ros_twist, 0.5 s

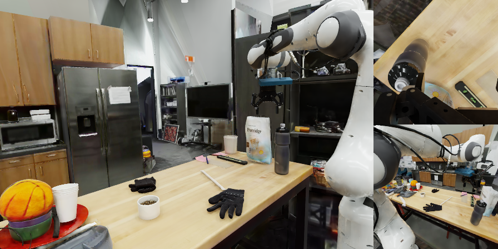R 451 -299 321, 2 -4 -100, 67 74 -1, 88. Camera -125 661 432, 78 -62 -14, -63 -78 -4

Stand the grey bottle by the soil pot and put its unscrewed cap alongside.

twist: {linear: {x: -0.030, y: -0.164, z: -0.046}, angular: {x: -0.01, y: 0.00, z: -0.03}}
gripper: {position: 0.088}
